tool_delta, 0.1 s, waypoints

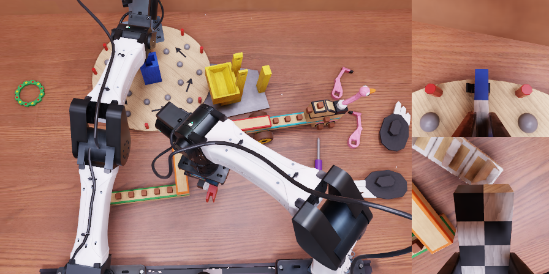R 15 783 178, 6 99 -10, 93 -9 -36, 29. L -165 829 605, -16 74 66, 97 1 23, 9. Camera 895, 1 95 33, 100 -1 0

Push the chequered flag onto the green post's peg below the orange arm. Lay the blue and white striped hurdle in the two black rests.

R500499500501500500471 L501495503500501500491
